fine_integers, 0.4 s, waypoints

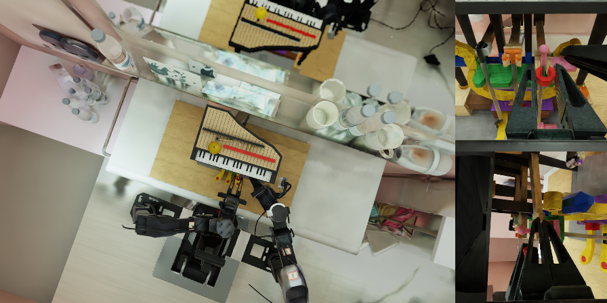R 338 -39 263, 58 79 -21, 11 -33 -94, 0. L 305 -6 264, 100 5 -9, 5 -100 1, 17. Camera 329 46 1296, 6 2 -100, 36 -93 0
33823,-3875,26341,-18035,3100,-6583,0,30454,-557,26373,-22985,-721,-21065,1661

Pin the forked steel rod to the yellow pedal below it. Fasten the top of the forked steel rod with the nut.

33800,-4074,24789,-18469,3398,-6326,0,31195,-677,26444,-22972,-655,-21015,52
